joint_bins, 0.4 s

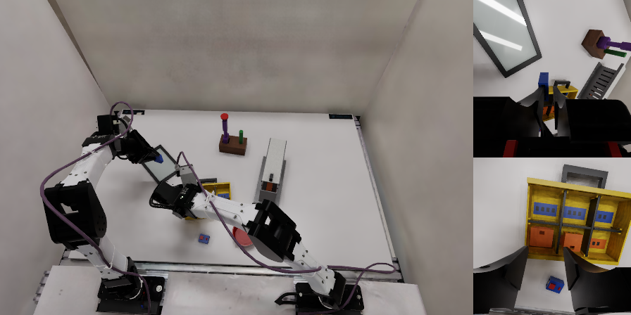R joints 66 134 115 -49 30 47, 268 144 72, 60 9 -79, 22 -97 6, 51. L joints 11 101 78 -34 24 -30, 422 296 148, 56 -31 -76, 37 -73 57, 14. Camera -127 -36 968, 56 3 -83, 4 -100 -1

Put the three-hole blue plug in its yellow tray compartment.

127 95 76 162 89 69 148 128 128 128 128 128 128 0
